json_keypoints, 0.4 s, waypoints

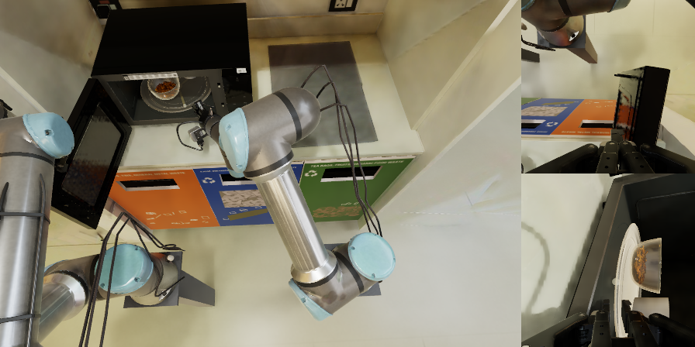R 602 192 83, 78 50 -37, 31 21 93, 18. L 249 476 290, 8 0 -100, -2 100 0, 0. Camera -131 -36 921, 47 -1 -88, -4 -100 -2
{"right": {"points": [507.7, 131.7, 127.5, 595.9, 187.6, 65.2, 607.7, 195.5, 100.9]}, "left": {"points": [238.7, 476.1, 409.2, 248.3, 486.1, 289.6, 248.8, 466.0, 289.6]}}

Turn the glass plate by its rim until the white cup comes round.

{"right": {"points": [524.1, 145.1, 127.1, 612.6, 199.7, 64.0, 624.8, 207.6, 100.1]}, "left": {"points": [240.1, 476.5, 408.9, 247.8, 486.4, 289.1, 248.2, 466.4, 289.2]}}
